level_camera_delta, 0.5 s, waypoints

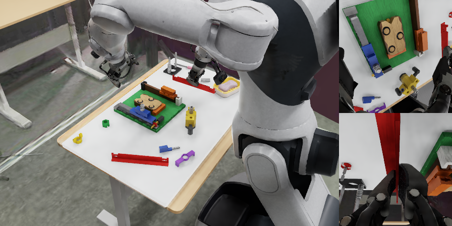R 107 802 1175, -22 97 12, -52 -1 -86, 3. L -167 677 1058, 13 85 50, 68 -44 58, 108. Camera 883, 0 64 77, 100 0 0

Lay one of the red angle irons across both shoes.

R463466459500448501497 L500500500500500500501
